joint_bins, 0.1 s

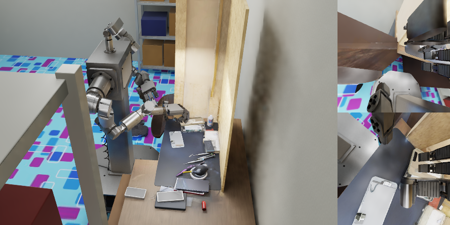R joints -104 124 -149 75 101 30 48, 358 112 42, -11 14 -98, -99 -5 10, 82, tips -59 -47 147, -83 -141 146, -60 -160 143, -6 -90 64. L joints -41 -46 -95 116 -141 -61 -34, 185 243 70, 22 -5 -97, 63 -76 18, 104, tips -60 58 143, -83 173 130, -63 202 126, -11 105 33. Camera 494 -1623 1291, -8 82 -56, 99 10 0

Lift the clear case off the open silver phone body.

127 128 128 127 126 127 130 171 128 128 128 128 128 128 128 128 128 128 128 128 128 128 128 128 128 128 128 212 128 128 128 128 128 128 128 128 128 128 128 128
